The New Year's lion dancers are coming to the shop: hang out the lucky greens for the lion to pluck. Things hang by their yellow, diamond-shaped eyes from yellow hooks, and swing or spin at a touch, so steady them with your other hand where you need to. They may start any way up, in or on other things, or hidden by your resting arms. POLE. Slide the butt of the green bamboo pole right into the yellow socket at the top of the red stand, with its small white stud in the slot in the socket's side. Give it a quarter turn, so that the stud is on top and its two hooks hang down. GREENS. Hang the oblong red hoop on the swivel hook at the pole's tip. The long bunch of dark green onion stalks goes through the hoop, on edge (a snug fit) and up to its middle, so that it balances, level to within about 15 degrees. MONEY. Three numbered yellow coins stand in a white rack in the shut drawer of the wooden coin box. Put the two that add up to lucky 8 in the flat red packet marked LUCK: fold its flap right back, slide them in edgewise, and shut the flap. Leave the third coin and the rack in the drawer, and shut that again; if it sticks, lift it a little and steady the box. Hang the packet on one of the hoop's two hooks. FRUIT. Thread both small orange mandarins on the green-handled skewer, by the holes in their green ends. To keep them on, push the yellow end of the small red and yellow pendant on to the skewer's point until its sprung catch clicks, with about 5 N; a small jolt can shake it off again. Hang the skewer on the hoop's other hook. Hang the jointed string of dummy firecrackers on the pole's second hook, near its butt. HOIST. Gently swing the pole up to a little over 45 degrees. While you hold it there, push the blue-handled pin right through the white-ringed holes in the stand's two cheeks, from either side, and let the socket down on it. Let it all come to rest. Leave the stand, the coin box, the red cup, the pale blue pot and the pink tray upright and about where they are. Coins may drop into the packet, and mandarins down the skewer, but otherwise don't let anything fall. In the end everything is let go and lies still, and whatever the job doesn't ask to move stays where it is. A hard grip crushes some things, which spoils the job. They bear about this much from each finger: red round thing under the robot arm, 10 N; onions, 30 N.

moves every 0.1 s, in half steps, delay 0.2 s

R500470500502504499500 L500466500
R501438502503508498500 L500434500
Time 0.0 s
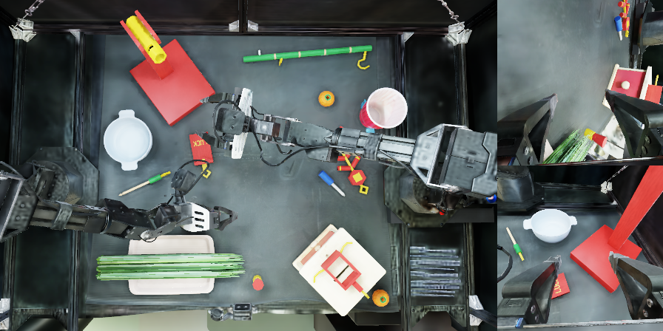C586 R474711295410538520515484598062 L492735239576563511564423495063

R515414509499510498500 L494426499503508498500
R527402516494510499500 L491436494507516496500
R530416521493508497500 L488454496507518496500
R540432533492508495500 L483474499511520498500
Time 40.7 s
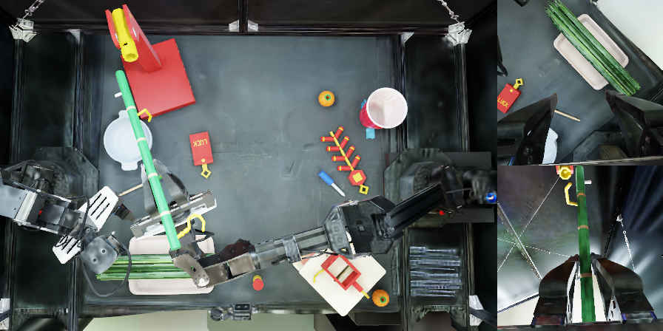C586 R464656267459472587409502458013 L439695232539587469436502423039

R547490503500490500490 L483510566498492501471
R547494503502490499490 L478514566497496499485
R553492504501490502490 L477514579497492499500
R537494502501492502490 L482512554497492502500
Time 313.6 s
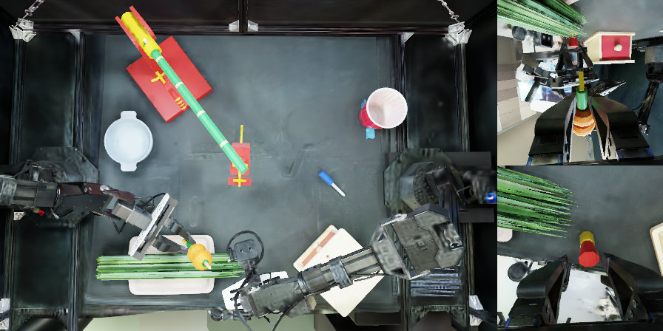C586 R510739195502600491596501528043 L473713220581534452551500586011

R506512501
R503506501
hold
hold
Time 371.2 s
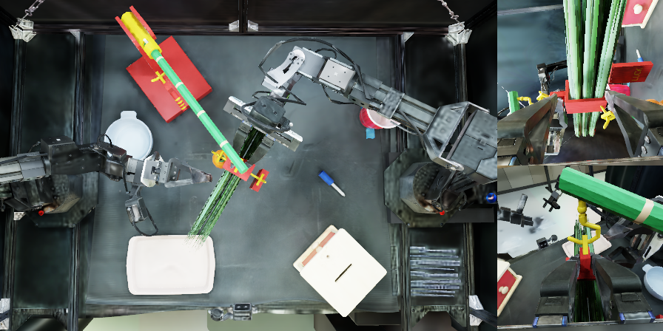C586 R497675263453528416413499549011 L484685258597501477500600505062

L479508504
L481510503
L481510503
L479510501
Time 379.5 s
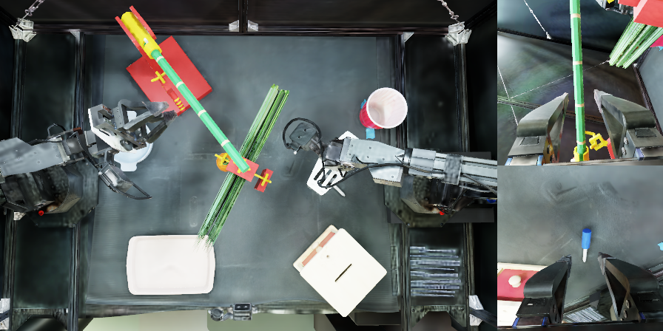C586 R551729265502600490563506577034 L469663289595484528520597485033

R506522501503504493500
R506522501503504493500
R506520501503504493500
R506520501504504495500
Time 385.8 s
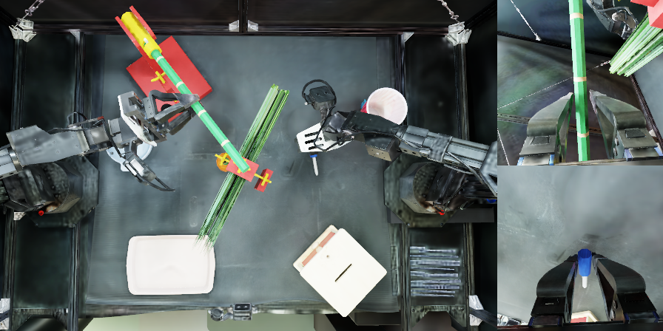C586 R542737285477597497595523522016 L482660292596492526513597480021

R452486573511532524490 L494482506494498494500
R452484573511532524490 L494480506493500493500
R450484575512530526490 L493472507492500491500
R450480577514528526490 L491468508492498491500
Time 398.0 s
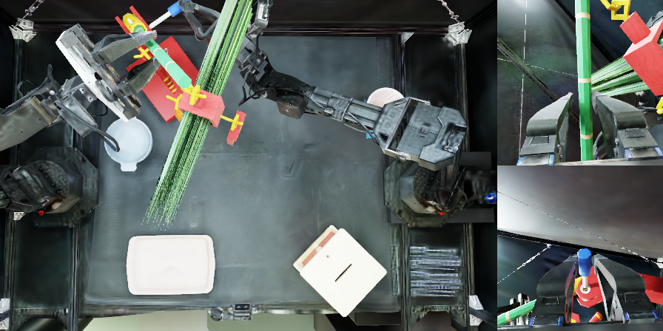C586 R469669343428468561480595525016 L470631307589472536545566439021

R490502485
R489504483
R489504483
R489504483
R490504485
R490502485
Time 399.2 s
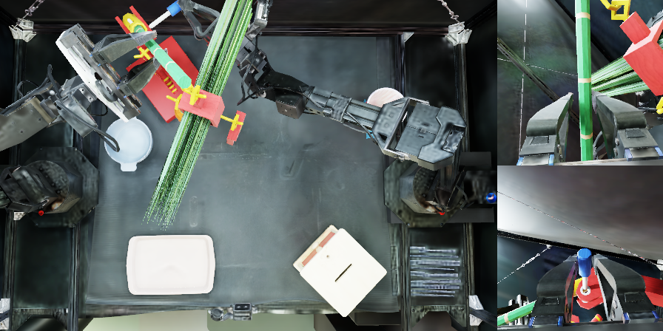C586 R468669342427469561481595526016 L470631307589472536545566439021

R510498515
R516496525
R515496524
R515496524
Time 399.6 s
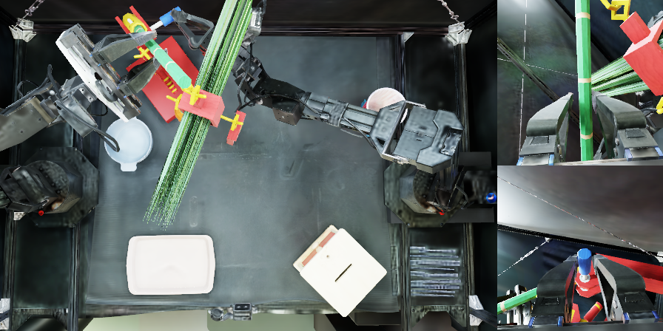C586 R465670338425469559480595525016 L470631307589472536545566439021

R513496520
R511498517
R511498517
R507498515
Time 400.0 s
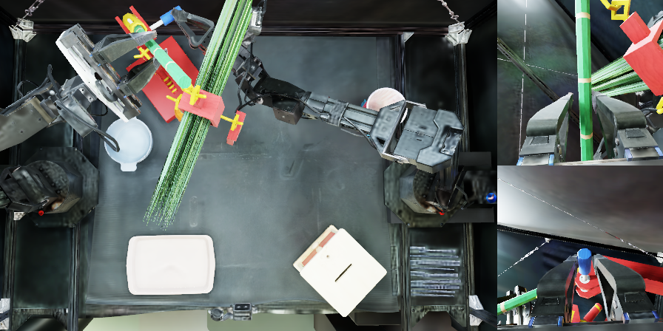C586 R466670338426469559480595525016 L470631307589472536545566439021

R502498511
R499500506
R494496502
R490498499
R487498494
R485500491
R482500487
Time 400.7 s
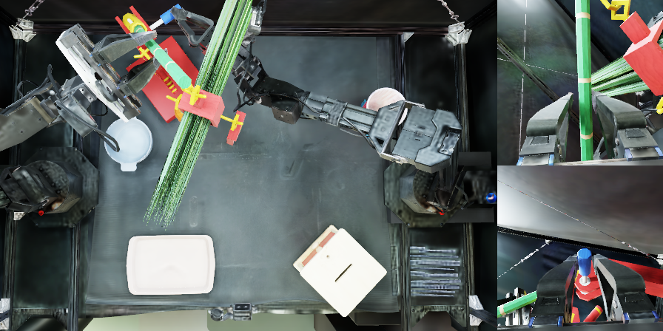C586 R465669339427469560480595525016 L470631307589472536545566439021

R480500484
R478502476
R476504473
R473504472
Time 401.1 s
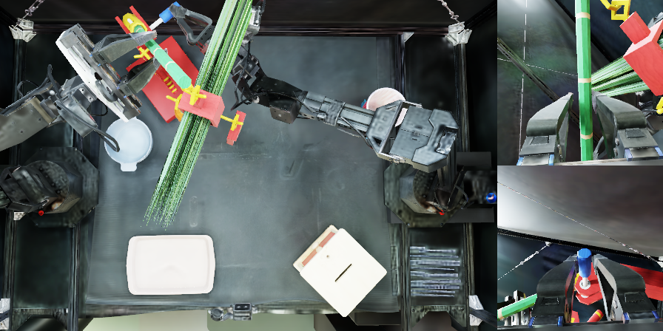C586 R465669340428468562480595526016 L470631307589472536545566439021

R476504473
R481504474
R482502476
R482504476
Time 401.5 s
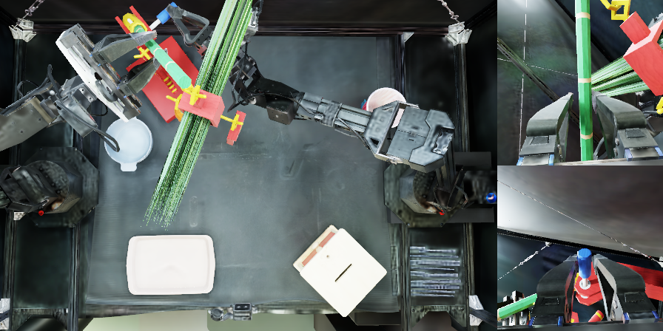C586 R464669339428468562480595526016 L470631307589472536545566439021

R482504476
R483506477
R486506478
R490504485
R493504485
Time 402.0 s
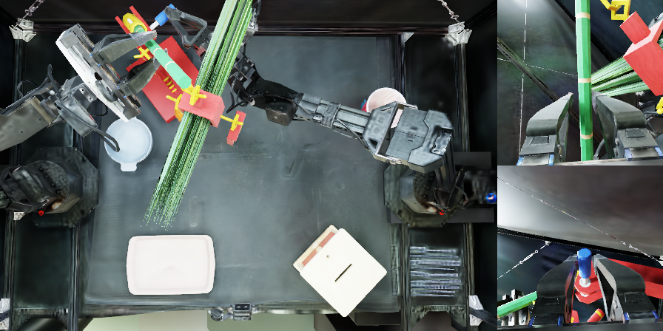C586 R463669338428468561480595526016 L470631307589472536545566439021

R493502485
R493502485
R494502487
R495502489
R496502493
R496502493
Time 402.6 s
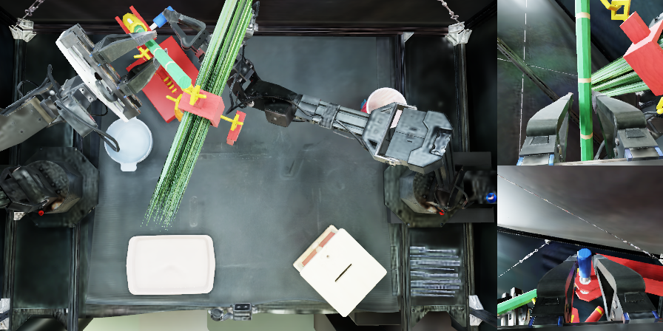C586 R462669338427468561480595525016 L470631307589472536545566439021

R497502495
R497502495
R497502495
R497502495
R497502495
R497502495
R497502495
R497502495
R497502495
hold
R508498512
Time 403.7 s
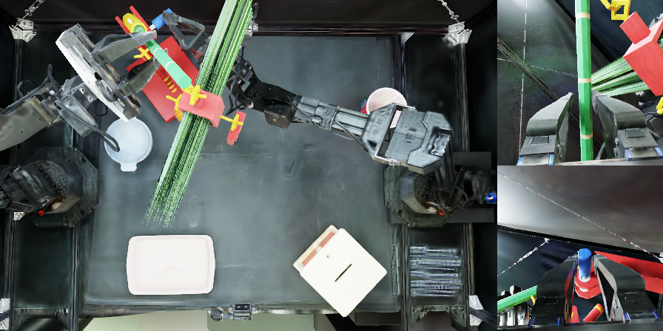C586 R461670335426469560480595526017 L470631307589472536545566439021

R509498513
R509498513
R505498511
R503498508
R500498507
R496498505
R499500506
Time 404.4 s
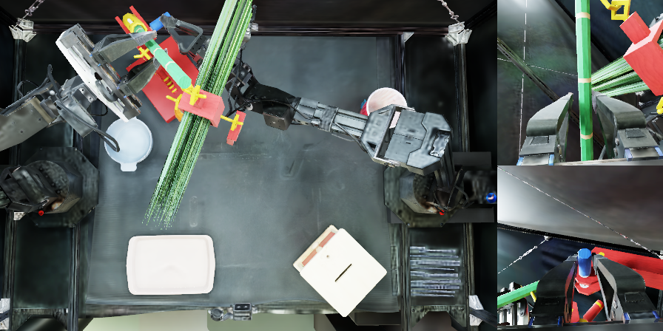C586 R461670335426469560480595525016 L470631307589472536545566439021

R500498507
R501498509
R503498508
R503498508
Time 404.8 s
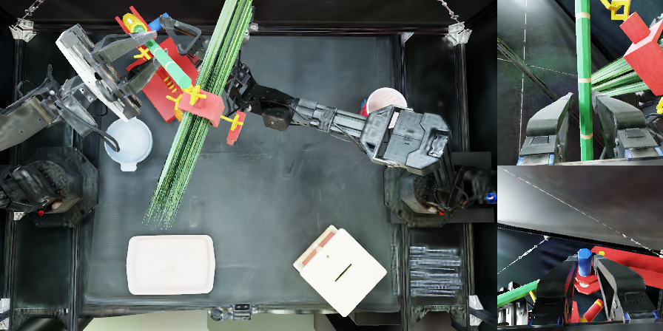C586 R460670335426469560480595525016 L470631307589472536545566439021

R503498508
R503498508
R503498508
R502496506
R502498506
R502498506
R503500505
R503498505
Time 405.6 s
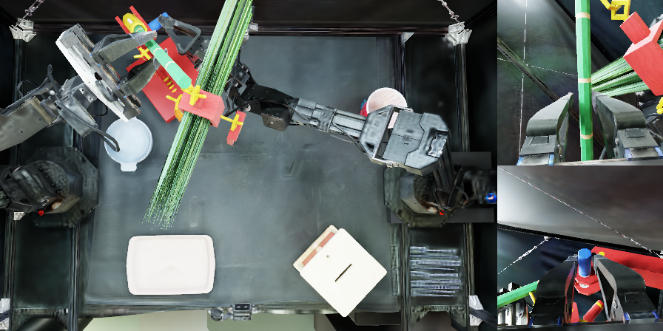C586 R460670335426469560480595525016 L470631307589472536545566439021

R503498505
R503498505
hold
R502498503
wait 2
L502502499
hold
L502500496503500501500
L502502496
L504504495502502503500
L506508494502502503500
L506508491504500502500
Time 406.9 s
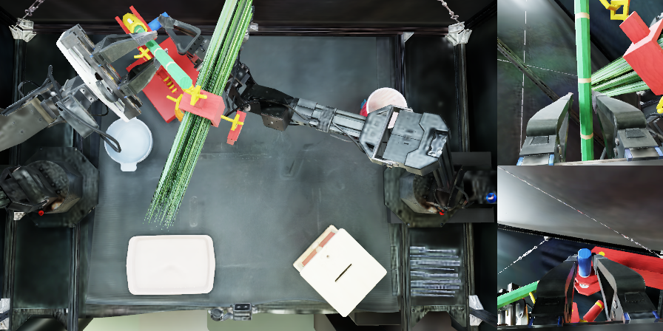C586 R460670335426469560480595525016 L471631307589472535544567440021

L506508491505500504500
L508510490505502504500
L509510487505502504500
L509512487505502504500
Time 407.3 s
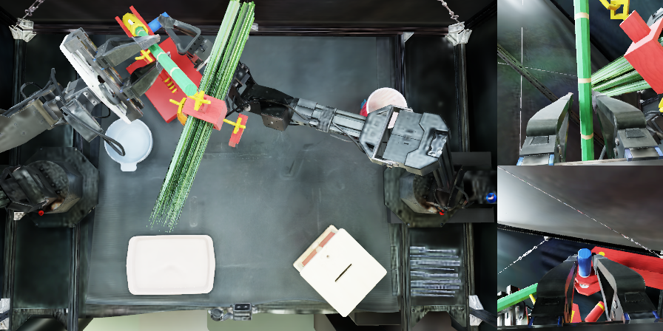C586 R460670335426469560480595525016 L471632306590473535543569442021

L508512490505500504500
L506508491
L505508492504500502500
L505506492
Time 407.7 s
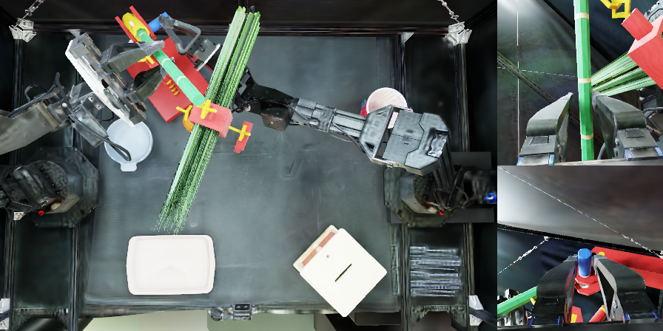C586 R460670335426469560480595525016 L473634304591474534541572445021

L505506492
L505508492501502502500
L505508492
R501500502500500500519 L505506492501502502514
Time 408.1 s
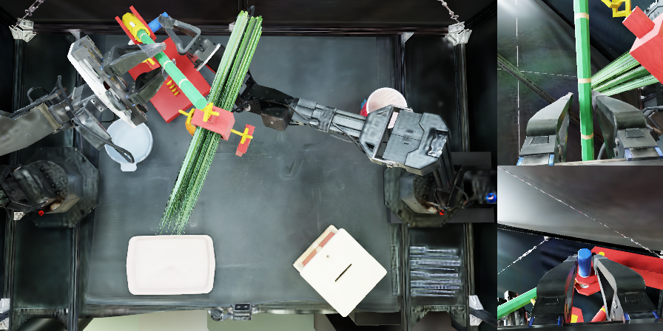C586 R460670335426469560480595525016 L473634304590474534541573446021

R500502500500500500519 L503506493501502502514
R500502500500500500515 L505506492499502503508
L505506492
R500498496 L505506492
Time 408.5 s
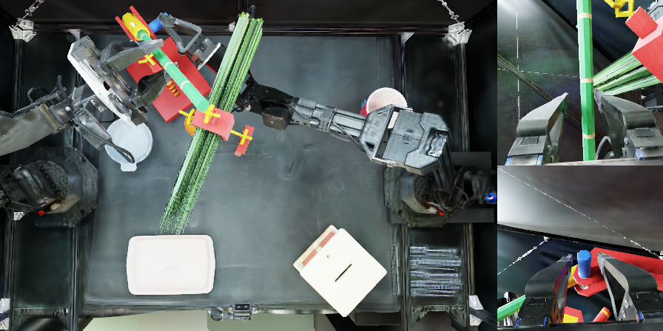C586 R460670335427469560481595525033 L473634304590474534541574446034

R500498496 L503504493
R498502497 L503502493
R498502497 L502502496
R500498496
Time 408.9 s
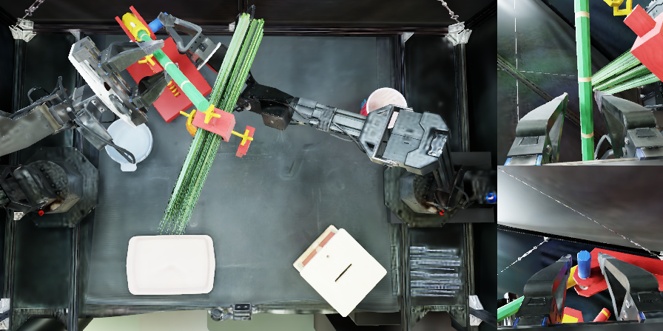C586 R460670335427469560481595525033 L473635304591475534540574446034

R515506486 L482506495
R529514474 L465510487
R545516466 L451510484
R553514464 L448512488
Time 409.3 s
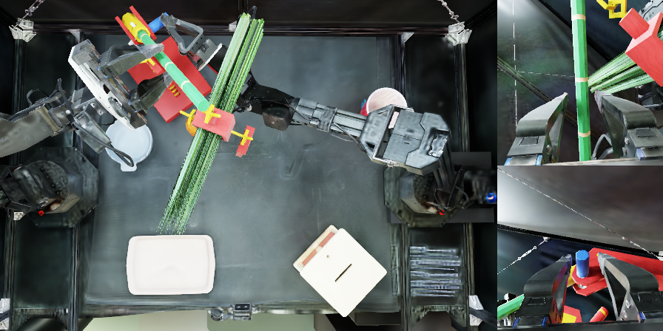C586 R463672334427469561481595526033 L470636301591475533539574445034

R558516472 L446514490
R556520483 L448516488
R550518489 L453516490
R534514495 L469512496
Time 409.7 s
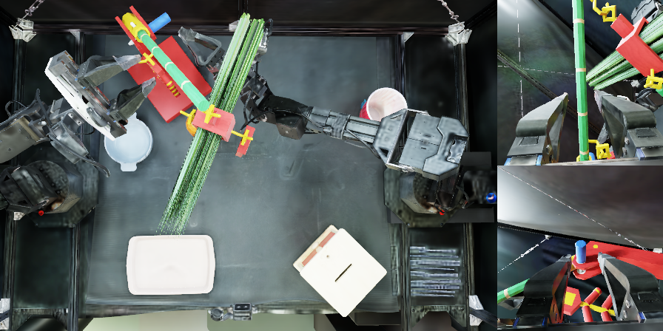C586 R471674330427468560481595526033 L462638298591475533540574445034

R531510499 L477510498
R530510502 L477510498
R528510503 L478510500
R527512504 L482510502
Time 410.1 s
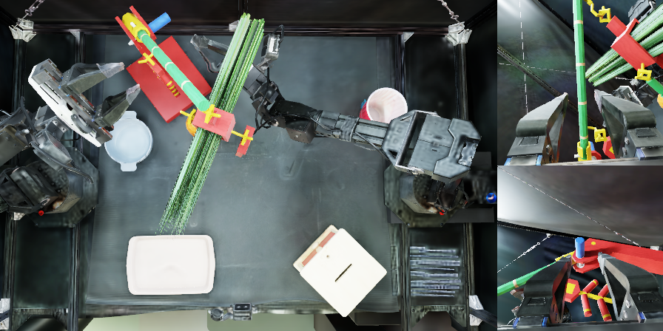C586 R476676328426468560480595526033 L456639296591475533540574446034

R524510504 L485510502
R523510502 L485510502
R522510500 L485510502
R521510503 L486508504
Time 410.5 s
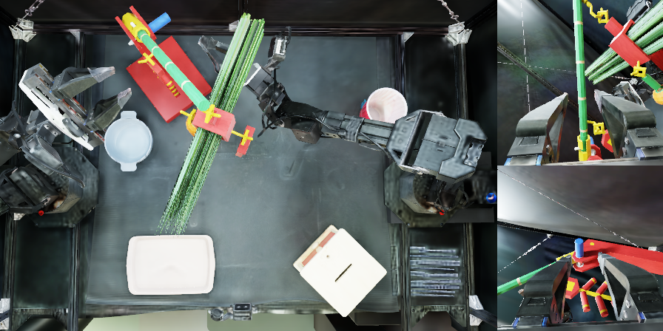C586 R479677328426468560480594526033 L453640295591474533540574446034

R515508505 L492508505
R510506505 L497506507
R508504505 L500506507
R507506503 L500506507
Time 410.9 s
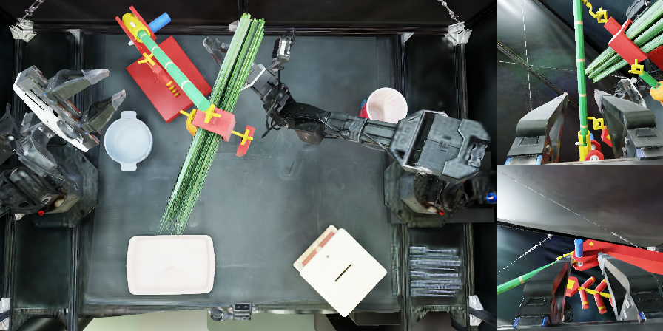C586 R481678328427468560480594526033 L451640294591474533540574447034

R507506503 L501506509
R505502504 L501506509
R504502502 L500504507
L502504506
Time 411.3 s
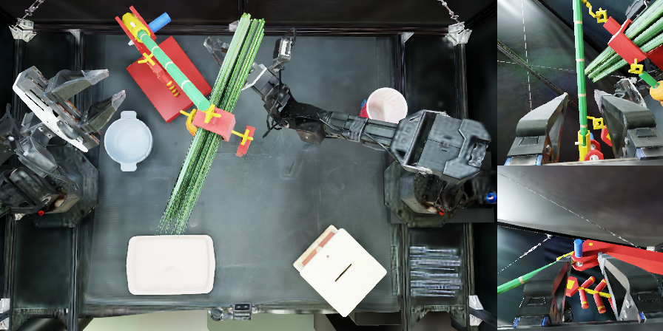C586 R481678328427468560480595526033 L451640294591474533540574447034

L500502504
L500502504
hold
hold
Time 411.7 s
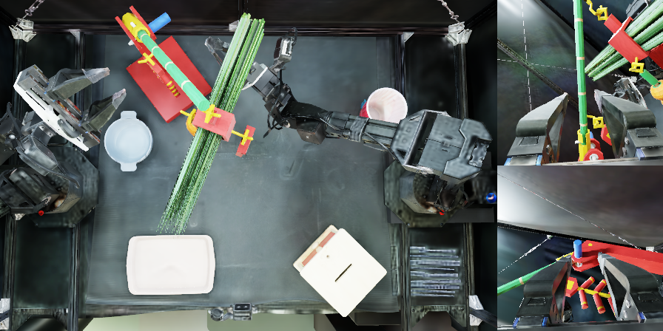C586 R481678328427469560481595526034 L451641295591475534540574446034

hold
hold
hold
hold
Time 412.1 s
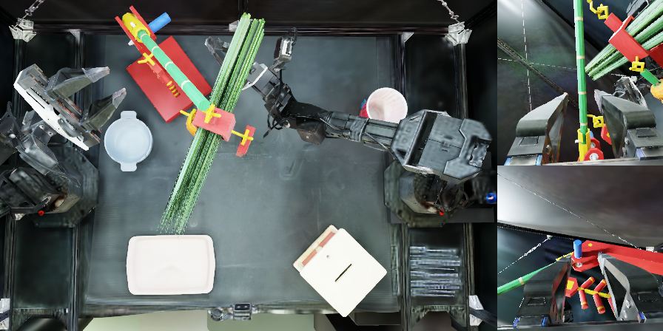C586 R482678328427469560481595526034 L451641295591475534540574446034

hold
hold
hold
hold
